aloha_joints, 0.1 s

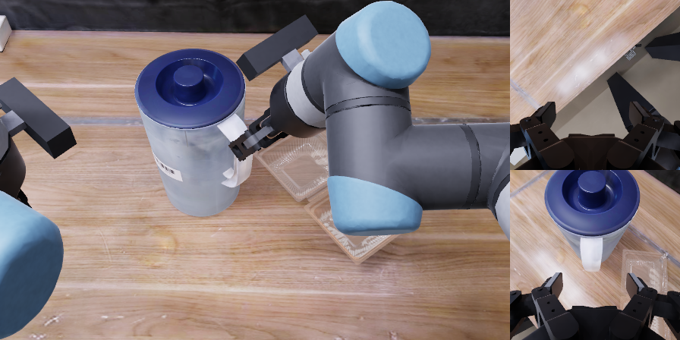R joints -177 -95 116 -135 -70 -37, 504 -9 289, 37 35 -86, 69 -72 0, 75. L joints -204 -117 115 -88 -89 19, 330 254 316, 0 1 -100, -68 -74 -1, 85. Camera 26 -3 862, 59 1 -81, 1 -100 0
[-3.565, -2.039, 2.012, -1.542, -1.560, 0.326, 1.00, -3.098, -1.664, 2.021, -2.351, -1.228, -0.638, 0.88]

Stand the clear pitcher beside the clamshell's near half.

[-3.565, -2.039, 2.012, -1.542, -1.560, 0.326, 1.00, -3.053, -1.576, 2.033, -2.423, -1.274, -0.607, 0.88]
